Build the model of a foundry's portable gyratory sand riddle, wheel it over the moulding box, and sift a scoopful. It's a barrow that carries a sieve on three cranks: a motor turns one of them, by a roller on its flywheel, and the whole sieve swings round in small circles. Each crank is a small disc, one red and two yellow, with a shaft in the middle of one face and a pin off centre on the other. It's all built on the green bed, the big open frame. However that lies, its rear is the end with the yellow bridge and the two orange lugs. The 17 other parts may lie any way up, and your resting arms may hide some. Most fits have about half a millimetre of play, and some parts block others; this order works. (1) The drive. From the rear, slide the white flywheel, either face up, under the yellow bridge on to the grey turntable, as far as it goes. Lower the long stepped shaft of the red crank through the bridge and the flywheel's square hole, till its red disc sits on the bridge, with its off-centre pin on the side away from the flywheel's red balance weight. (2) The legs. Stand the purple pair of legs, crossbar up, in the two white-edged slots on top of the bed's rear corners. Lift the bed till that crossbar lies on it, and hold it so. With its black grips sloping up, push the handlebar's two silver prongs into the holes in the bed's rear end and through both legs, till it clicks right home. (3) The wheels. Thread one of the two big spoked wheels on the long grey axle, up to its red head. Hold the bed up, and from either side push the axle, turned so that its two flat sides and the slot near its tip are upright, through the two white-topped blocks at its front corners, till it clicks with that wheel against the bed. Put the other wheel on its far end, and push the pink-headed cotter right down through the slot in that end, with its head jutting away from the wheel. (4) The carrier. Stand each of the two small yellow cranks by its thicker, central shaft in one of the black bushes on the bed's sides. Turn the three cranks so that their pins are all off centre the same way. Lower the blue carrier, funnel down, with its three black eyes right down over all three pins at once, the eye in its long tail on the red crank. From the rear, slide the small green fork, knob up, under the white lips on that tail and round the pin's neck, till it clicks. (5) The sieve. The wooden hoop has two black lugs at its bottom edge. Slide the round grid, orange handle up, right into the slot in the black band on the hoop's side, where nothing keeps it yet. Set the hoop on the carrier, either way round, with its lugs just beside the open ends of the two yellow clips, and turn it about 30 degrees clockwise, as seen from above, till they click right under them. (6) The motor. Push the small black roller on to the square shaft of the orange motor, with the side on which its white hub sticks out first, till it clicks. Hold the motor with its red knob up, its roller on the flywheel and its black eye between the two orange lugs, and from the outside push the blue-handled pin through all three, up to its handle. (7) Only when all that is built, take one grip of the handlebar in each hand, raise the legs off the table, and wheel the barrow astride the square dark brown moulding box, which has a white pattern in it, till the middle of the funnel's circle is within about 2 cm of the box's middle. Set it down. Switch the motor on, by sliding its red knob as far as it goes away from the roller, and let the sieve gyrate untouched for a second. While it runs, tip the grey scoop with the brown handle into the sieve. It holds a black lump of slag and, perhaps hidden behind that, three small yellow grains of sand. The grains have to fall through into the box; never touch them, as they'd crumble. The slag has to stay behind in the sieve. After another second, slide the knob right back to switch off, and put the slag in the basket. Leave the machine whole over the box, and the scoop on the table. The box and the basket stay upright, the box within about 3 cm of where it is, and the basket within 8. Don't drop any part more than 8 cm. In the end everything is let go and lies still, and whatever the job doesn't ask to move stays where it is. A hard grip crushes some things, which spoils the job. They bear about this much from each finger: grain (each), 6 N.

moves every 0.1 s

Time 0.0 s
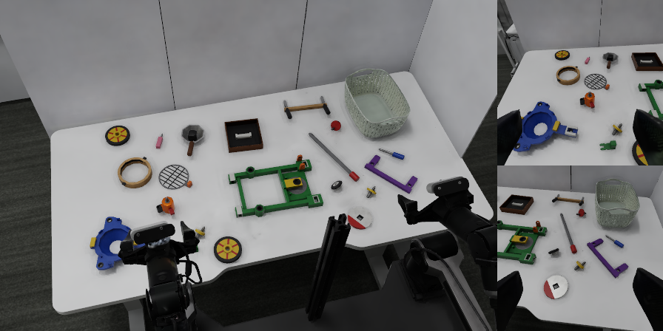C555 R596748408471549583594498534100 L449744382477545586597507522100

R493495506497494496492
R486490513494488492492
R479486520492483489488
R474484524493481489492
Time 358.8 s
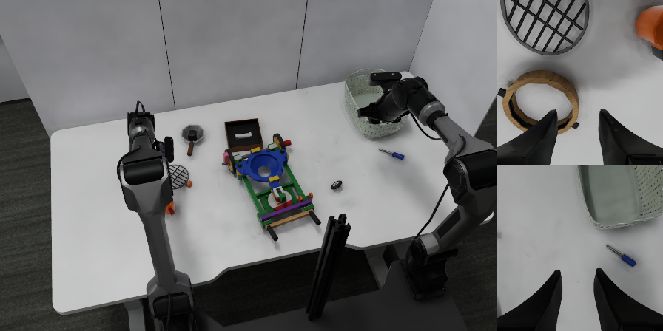C555 R583760471492590543599503512028 L424794450482598500505501400035

L485503502499502503500
L485502503499502503500
L488502503499501503500
L491502502
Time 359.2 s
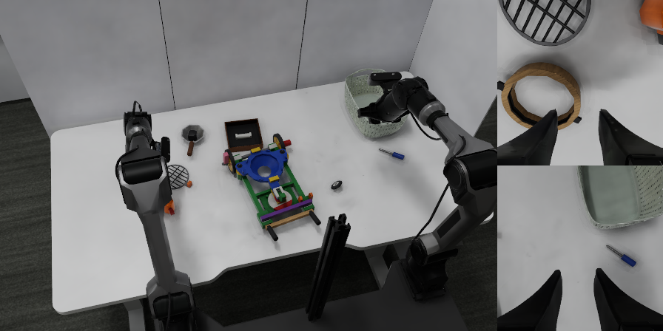C555 R583760471492590543599503512028 L421795450481598500504501400035

L493502501
L494501501
L494501501
L495501500
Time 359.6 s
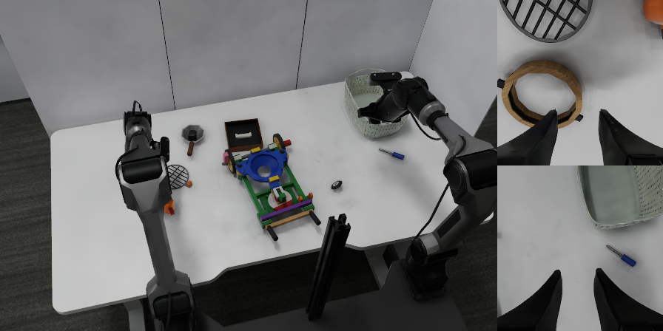C555 R583760471492590543599503512028 L420795451480598500504501400035

L496501499
L498501499
hold
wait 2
L498510500
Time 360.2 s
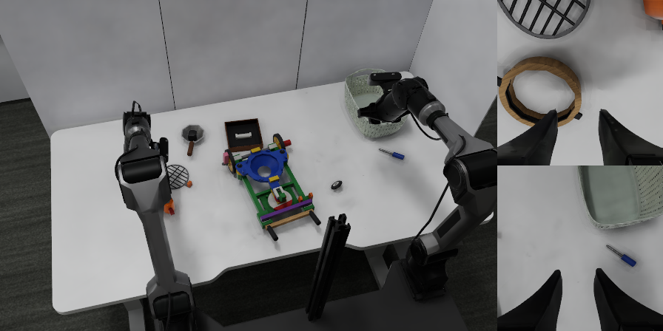C555 R583760471492590543599503512028 L419795451479598499504500400035

L495521500500501500500
L494527501
L494529501
L496523501
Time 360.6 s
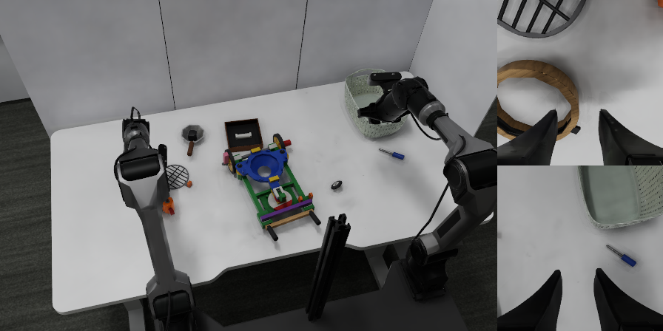C555 R583760471492590543599503512028 L417803450479598498503498400035

L497517501
L498512501
L499509501
L500507501
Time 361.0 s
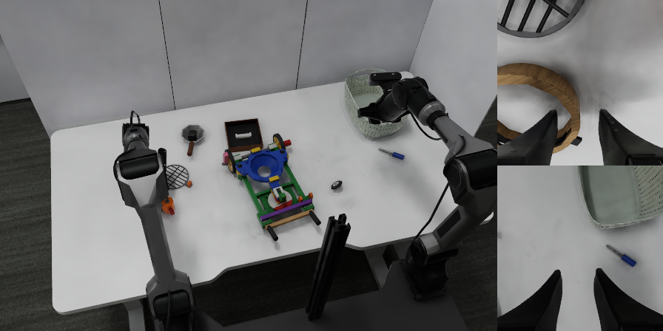C555 R583760471492590543599503512028 L417806450479598498503498400035

L500505500
L500503500
L500502500
L501502500
L501502500
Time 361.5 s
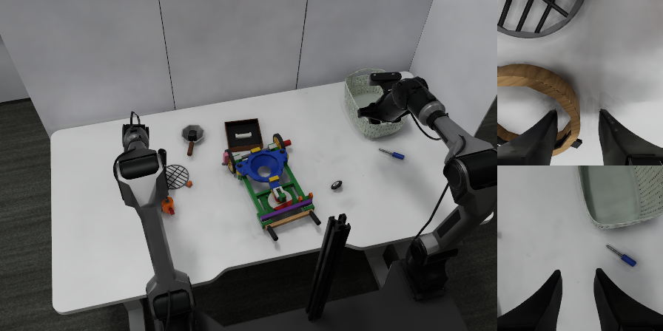C555 R583760471492590543599503512028 L417807450479598498503499400035

L501502500
L500501501501500500494
L500500501500500500494
hold
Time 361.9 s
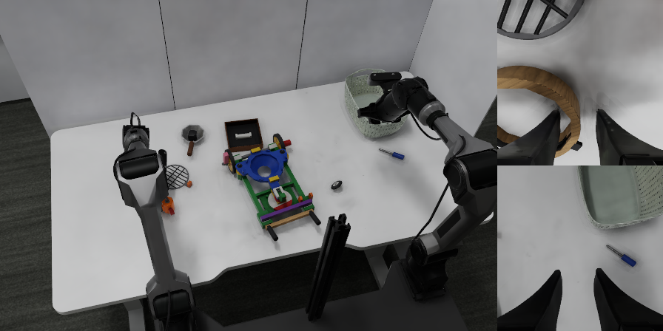C555 R583760471492590543599503512028 L417808450479598499502499400030

hold
hold
hold
L500500501500500500469
L500499501501500500469
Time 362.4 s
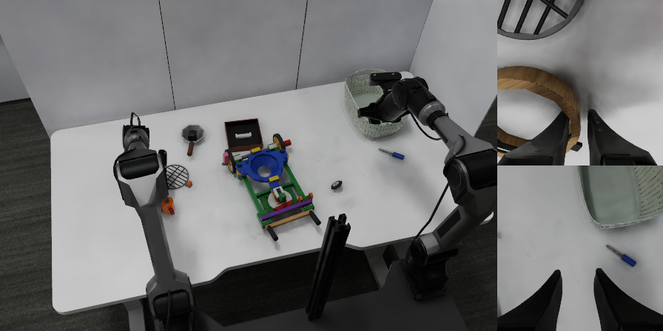C555 R583760471492590543599503512028 L417808450479598499502499400012

L500499501501500500485
L500499501500500500493
L500499500500500500493
L500499500500500500493
L500491501
L500482500
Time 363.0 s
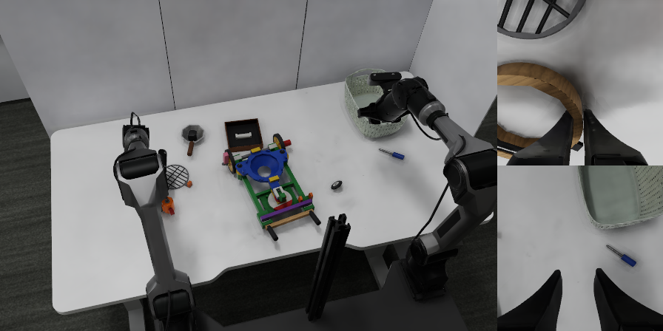C555 R583760471492590543599503512028 L417807450479598499502499400008

L500475500
L501470499
L501478499
L502488499
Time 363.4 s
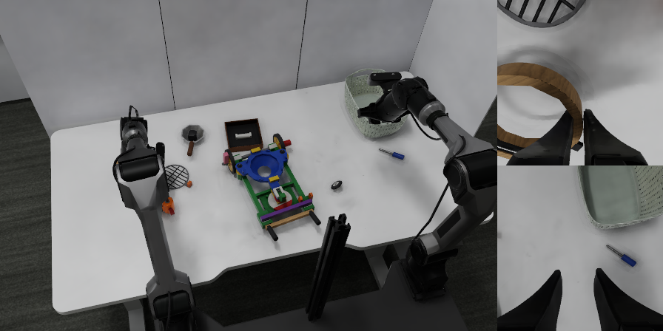C555 R583760471492590543599503512028 L416800451478597500502500400008

L502495498
L502497498
L502497499
L502497499
L502497499
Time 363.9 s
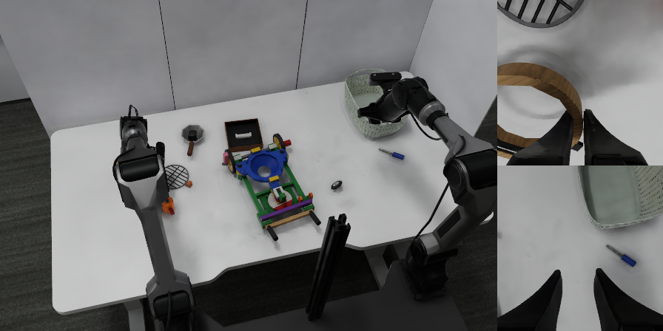C555 R583760471492590543599503512028 L416799451478598499502499400008

L501497500
L501498500
hold
hold
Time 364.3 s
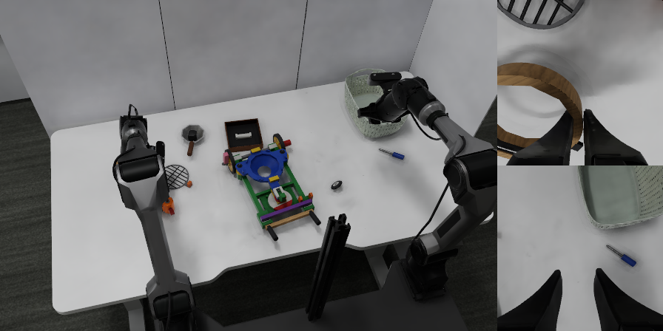C555 R583760471492590543599503512028 L416799451479598499502500400008

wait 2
R494496492499502506500 L511492495504504502493
R488492484498504511500 L523484491508507503493
R485489480498505514500 L528480489511509504493
R483486474497507516500 L531479493514511505493
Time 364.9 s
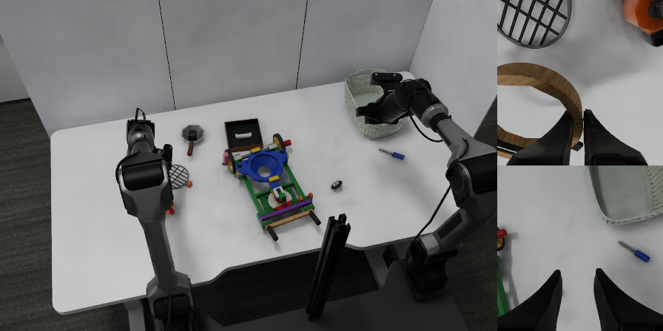C555 R579757469484589543599514509028 L423793446477597507496506400008

R481485471496507517500 L531478493516511505493
R484488473496506515500 L526482494514510504493
R482488471495506516500 L527482494515510503493
R479487468494506518500 L529480493517511503493
